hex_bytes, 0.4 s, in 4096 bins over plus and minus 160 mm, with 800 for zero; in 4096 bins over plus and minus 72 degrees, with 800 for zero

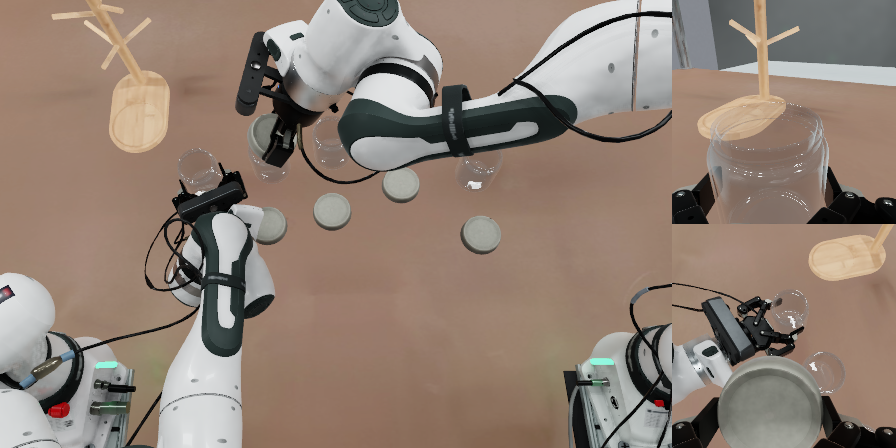R -118 760 446, -42 90 6, 14 1 99, 83. L -304 991 495, -42 24 87, 90 0 43, 84. Camera 1042, -1 93 36, 100 1 0

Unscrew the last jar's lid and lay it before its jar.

7FD80A800802802804855800800800800800800744
